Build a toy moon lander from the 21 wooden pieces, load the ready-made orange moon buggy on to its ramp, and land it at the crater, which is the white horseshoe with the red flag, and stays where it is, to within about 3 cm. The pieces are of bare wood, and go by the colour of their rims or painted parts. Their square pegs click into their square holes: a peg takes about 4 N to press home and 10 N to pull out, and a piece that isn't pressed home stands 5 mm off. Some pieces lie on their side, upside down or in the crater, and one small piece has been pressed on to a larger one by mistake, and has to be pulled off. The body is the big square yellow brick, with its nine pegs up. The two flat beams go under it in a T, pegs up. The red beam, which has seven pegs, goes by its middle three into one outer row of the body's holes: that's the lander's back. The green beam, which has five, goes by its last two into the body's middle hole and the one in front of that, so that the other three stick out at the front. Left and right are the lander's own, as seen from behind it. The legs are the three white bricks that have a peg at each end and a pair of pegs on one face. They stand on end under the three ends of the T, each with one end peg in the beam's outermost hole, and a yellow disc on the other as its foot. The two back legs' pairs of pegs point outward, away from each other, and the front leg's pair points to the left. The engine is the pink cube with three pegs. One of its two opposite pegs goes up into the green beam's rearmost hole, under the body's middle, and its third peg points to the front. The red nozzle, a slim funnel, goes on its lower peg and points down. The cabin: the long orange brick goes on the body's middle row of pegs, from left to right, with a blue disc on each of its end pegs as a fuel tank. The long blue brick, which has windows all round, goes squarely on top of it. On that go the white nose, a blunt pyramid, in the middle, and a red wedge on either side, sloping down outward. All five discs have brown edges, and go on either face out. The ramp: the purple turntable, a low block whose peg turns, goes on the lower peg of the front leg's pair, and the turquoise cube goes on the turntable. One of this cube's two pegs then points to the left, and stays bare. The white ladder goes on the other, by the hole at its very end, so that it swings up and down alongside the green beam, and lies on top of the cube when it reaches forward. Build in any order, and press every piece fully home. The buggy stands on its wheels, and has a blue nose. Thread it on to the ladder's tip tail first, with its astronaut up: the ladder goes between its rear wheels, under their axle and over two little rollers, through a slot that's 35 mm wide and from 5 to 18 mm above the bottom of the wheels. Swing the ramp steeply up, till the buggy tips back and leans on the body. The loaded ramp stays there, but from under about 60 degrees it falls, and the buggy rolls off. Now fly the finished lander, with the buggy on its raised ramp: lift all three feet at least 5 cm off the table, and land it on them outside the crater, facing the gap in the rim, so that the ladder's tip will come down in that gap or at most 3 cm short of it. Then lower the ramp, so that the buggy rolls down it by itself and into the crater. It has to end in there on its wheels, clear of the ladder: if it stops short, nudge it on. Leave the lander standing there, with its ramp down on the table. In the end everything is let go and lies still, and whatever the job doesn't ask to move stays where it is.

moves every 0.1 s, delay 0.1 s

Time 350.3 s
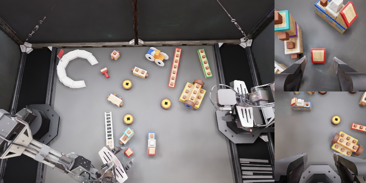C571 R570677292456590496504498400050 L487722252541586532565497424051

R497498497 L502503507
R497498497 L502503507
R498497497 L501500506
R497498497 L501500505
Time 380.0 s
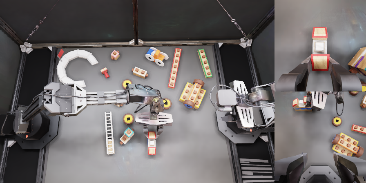C571 R569676292455589495506497400050 L513716273497586449400497500031

L502492497
L502493497
L501493498
L500492497
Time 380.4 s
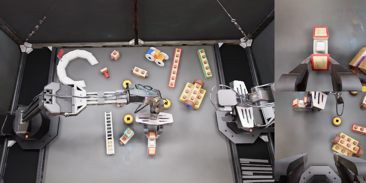C571 R569676292455589495506497400050 L514717273498586449400498500031

L500493497
L500492496
L501492498
L500492497
L501492498
L501492497
L500493498
L500492498
L501493498
L501492497
L501490498
L500487498500501497490
L500491498500501497490
L500494498
L500496498500500499490
L500497497
L500497498
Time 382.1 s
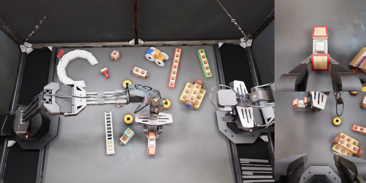C571 R569676292455589495506497400050 L513717273498586449400498501031

L500499498
L500501498
L500499498
L499500498
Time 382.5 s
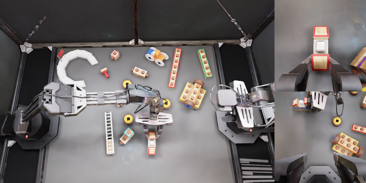C571 R569676292455589495506497400050 L514718273499586450400499500031

L498500498
L499498498
L499499498
L499498498
L499498498
L499498498
L499498498
L499498498
L499499498
L500498498
L500498498
L500498499
L501496498
L500498498
L502494499
L503492499501501499490
L503494499
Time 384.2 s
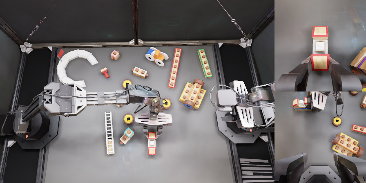C571 R569676292455589495506497400050 L513718273498586449400499501031

L502500499
L501501499
L501501498
hold
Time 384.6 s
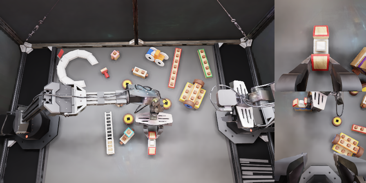C571 R569676292455589495506497400050 L514718273499586450400499500031

L499500498
hold
L500500498
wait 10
L502485498500501499490
L505470499500500496490
L505469499500499497490
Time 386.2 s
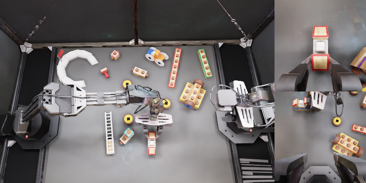C571 R569676292455589495506497400050 L513718272498587450400499502031

L506469500500498497490
L505478503
L505484503
L506484503499498497490
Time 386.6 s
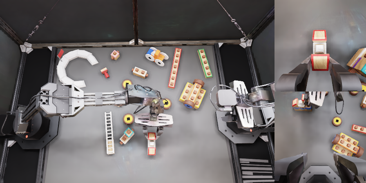C571 R569676292455589495506497400050 L513713272498587451400499502031

L507485504499498497490
L506486504499498497490
L507486504499498497490
L506485504499498497490
L506486504499498497490
L506486503499498497490
L506487504499498497490
L506486503499498497490
L506487504499498498490
L506487504499498498490
L506486503499498497490
L506487503499498497490
L506487504499498497490
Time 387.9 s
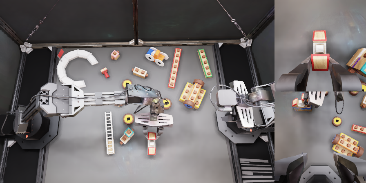C571 R569676292455589495506497400050 L513712272498587451400499503031

L505488504
L505488504499498498490
L506487504499498497490
L506488503499498497490
L506488503499498497490
L505487503499498498490
L505487503499498498490
L506487503499498497490
L506487504499498497490
L505488504499498498490
L505487504499498498490
L506488504499498498490
L506487503499498497490
L506488503499498497490
L506488503499498497490
L505488503
L505488504499498498490
L504493505
L503497505499498499490
L503500506
L502501507498497501490
L502504507498497501490
L501502507499498501490
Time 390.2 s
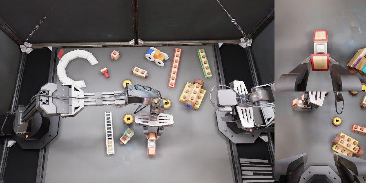C571 R569676292455589495506497400050 L513713271499587451400500502031

L502504509499497501490
L503506508498497501490
L503505508498497501490
L503502509499497500490
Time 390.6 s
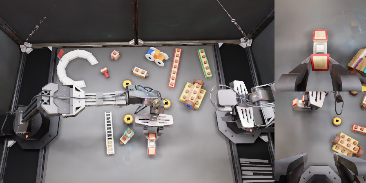C571 R569676292455589495506497400050 L513715271498587450400498502031

L503500509
L503499507
L502499508
L502498508
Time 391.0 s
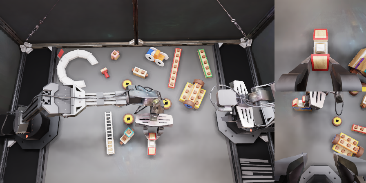C571 R569676292455589495506497400050 L513715272498587450400498501031

L502498508
L502498508
L502497508
L503498508
L503498507
L503497508
L503498508
L503497508
L504497509
L503498510
L504498510
L504499512
L505498511
L505497510
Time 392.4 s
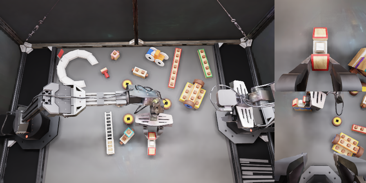C571 R569676292455589495506497400050 L513716272498587450400498501031

L505498509
L505496508
L505495508
L504496508
L505497508
L505495508
L505496508
L504497508
L505496509
L505495508
L505496508
L505496508
L505496509
L505496508
L505496509
L505496508
L506495508
L505496509
L505495508
L505495508
L505496508
L506497509
L506498509
L505500509
L504503509
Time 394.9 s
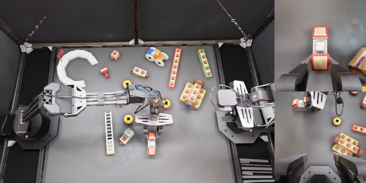C571 R569676292455589495506497400050 L513717272497587450400497501031

L503504508
L502505506
L502505505
L502506505
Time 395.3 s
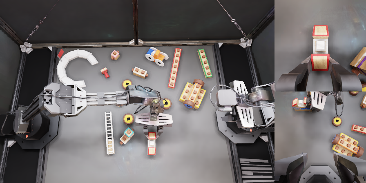C571 R569676292455589495506497400050 L513718273498587450400499501031

L502502506
L501501505
L502500506
L502500506
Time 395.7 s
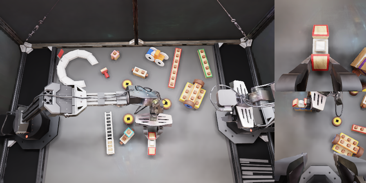C571 R569676292455589495506497400050 L513719273498587450400498501031

L502498505
L502500507
L502499506
L502499506
L502499506
L502499506
L502500506
L502499506
L503499506
L503498506
L502499505
L503498506
L502500506
L503498506
L502499506
L503498505
L503498506
L502500506
L502501506
L502504505
L502504505
L501506507500499501490
L500507510501499501490
L501507509
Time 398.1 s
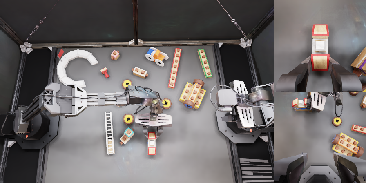C571 R569676292455589495506497400050 L513720272498587450400499501031

L500507511502499501490
L498511512503499502490
L498510513502499502490
L499508513
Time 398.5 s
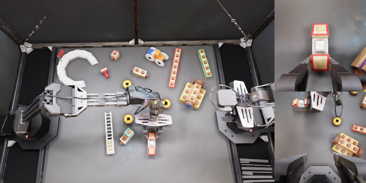C571 R569676292455589495506497400050 L513720273498587451400499502031

L499508512
L499509512502498502490
L499508513
L499509512
L498509512502498502490
L499508512
L499508512
L499508512
L500508511
L498509511
L499508512
L498509511
L499508512
L499509512
L499508512
L500508512
L499509513501498502490
L499508512
L499508511
L499508512
L503501510500498501490
L507494509498498499490
L506496508498498500490
L505498508498497500490
L501505512500497502490
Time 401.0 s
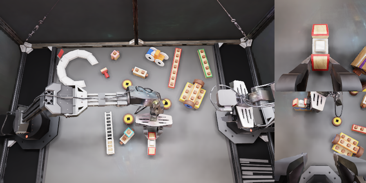C571 R569676292455589495506497400051 L513720273498587451400499502031

L498511515502498502490
L498512513504499502490
L497511512506500502490
L500508514503499502490
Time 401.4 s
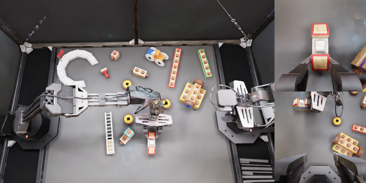C571 R569676292455589495506497400051 L513721273497588452400498502031

L501507516499499501490
L501509516500499503490
L501509513503498504490
L499507513503498501490
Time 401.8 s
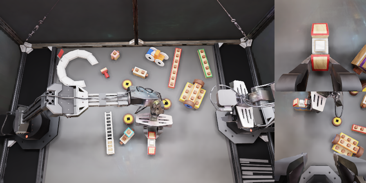C571 R569676292455589495506497400051 L513721273496588452400497504030

L499504511502499497490
L499506512501498499490
L501509512501498502490
L501505511501498502490
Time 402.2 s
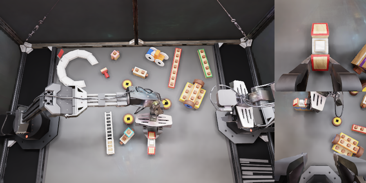C571 R569676292455589495506497400051 L513721273497588454400499504030

L502502509500498501490
L502502510
L502502510
L502502510
L502502509
L503502510
L502502509
L502502510
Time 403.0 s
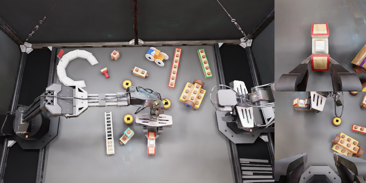C571 R569676292455589495506497400051 L513721273497588453400499504030

L502503509
L503502509
L503501510
L503502510
L502502510
L502502509
L502503510
L502502509
L502502509
L502503509
L502502509
L502502509
L502501509
L501503508
L501503508
L501502509
L501503510500498501522
L502502509500497500522
L502501508500498500518
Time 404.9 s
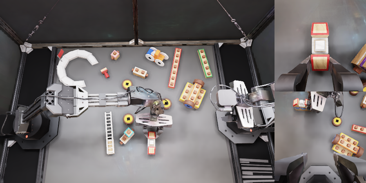C571 R569676292455589495506497400051 L513722274496588454400498504040

L502498504
L502496501
L502497501
L502495501
L502496500
L501497500
L505482505499499498500
L508465508499499496500
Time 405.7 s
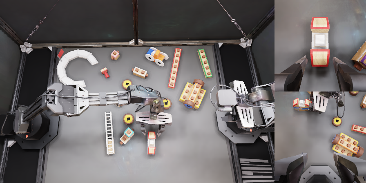C571 R569676292455589495506497400051 L513722276496589454400497503051

L508460509500502494505
L505460510502505492505
L500466501504511490500
L498472497505514489500
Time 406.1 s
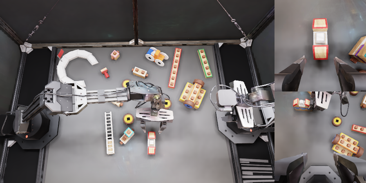C571 R569676292455589495506497400051 L514715278497589455400501507055

L497475494506516489500
L496477491506517489500
L496478490507518489500
L496477492507518488500
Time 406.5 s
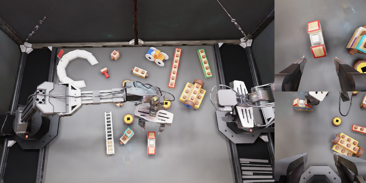C571 R569676292455589495506497400051 L513709278500593462404510526055

L496478492507519488500
L497477493507519488500
L497478493507518489500
L496479493507518489500
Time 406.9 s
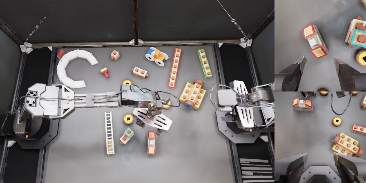C571 R569676292455589495506497400051 L512705277503596471414518548055

L497478494507518489500
L496478493507519489500
L496479494508519490500
L496478494508519490500
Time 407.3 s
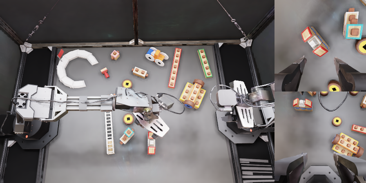C571 R569676292455589495506497400051 L511700276508597478429521567055

L496478495508519490500
L496478494508519490500
L496479495509518490500
L496479495508519491500
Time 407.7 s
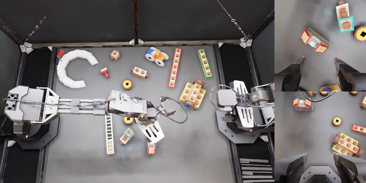C571 R569676292455589495506497400051 L510695275513598486448519583055

L496478495509519491500
L497477495509519491500
L497477495508519491500
L496478495509519491500
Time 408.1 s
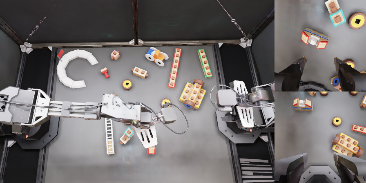C571 R569676292455589495506497400051 L508690274519598493470513595055

L496479495509518491500
L496478495509518491500
L496477494509519492500
L496477496510519492500
